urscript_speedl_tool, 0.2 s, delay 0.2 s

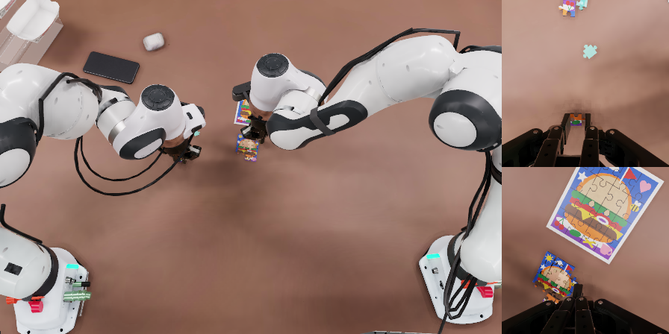R 31 1269 550, -6 100 -4, 91 7 40, 0. L -197 1276 495, 0 100 0, 97 0 -26, 19. Camera 1302, 0 94 34, 100 0 0

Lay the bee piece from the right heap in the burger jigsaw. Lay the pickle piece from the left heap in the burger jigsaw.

speedl(in_tool([0.002, 0.031, -0.002, 0.06, 0.02, 1.41]), a=5) # right
rq_move(254) # right
speedl(in_tool([0.000, 0.000, 0.000, 0.00, 0.00, 0.00]), a=5) # left
rq_move(199) # left
